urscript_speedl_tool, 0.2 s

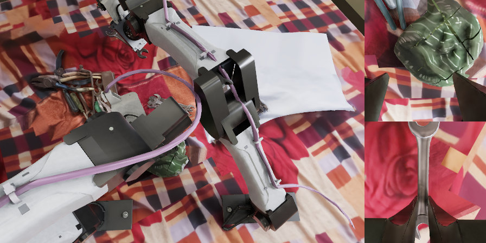R -157 506 410, -52 74 43, 60 -4 80, 13. L -82 467 53, -15 95 29, 91 1 42, 87. Camera 584, 1 96 27, 100 -2 0

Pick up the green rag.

speedl(in_tool([0.005, -0.001, -0.001, 0.00, 0.00, 0.00]), a=5) # right
rq_move(255) # right
speedl(in_tool([0.000, 0.000, 0.000, 0.00, 0.00, 0.00]), a=5) # left
rq_move(0) # left
